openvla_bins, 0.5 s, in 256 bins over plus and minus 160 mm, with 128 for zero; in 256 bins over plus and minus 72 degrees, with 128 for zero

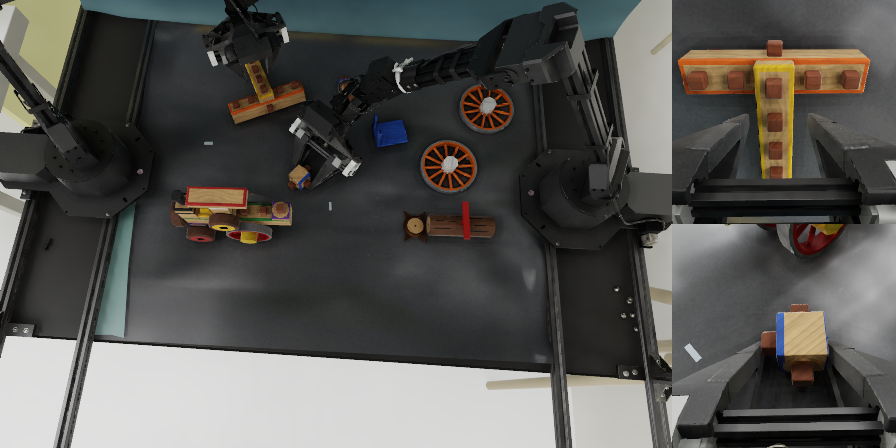R -65 -95 856, -57 77 30, -76 -63 17, 42. L -159 -303 845, 8 48 87, -93 35 -10, 42. Camera 811, 1 -27 -96

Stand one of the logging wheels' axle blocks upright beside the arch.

134 113 94 122 134 133 0 128 128 128 128 128 128 166
